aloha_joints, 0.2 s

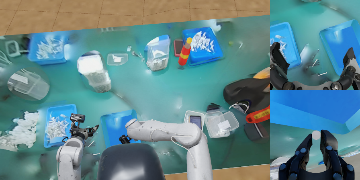R joints 1 -81 -35 -76 -49 -31 47, 463 -45 59, 31 -4 -95, 79 57 23, 17. L joints 90 -84 -92 -127 79 -8 -65, 451 236 239, 79 -13 -60, -18 -98 -2, 121. Camera 75 -23 1335, 46 -2 -89, -6 -100 -1
[1.566, -1.467, -1.606, -2.221, 1.372, -0.134, -1.130, 1.00, 0.024, -1.417, -0.606, -1.327, -0.856, -0.538, 0.814, 0.14]

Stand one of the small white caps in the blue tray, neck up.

[1.566, -1.467, -1.606, -2.221, 1.372, -0.134, -1.130, 1.00, -0.016, -1.455, -0.552, -1.274, -0.797, -0.488, 0.812, 0.00]
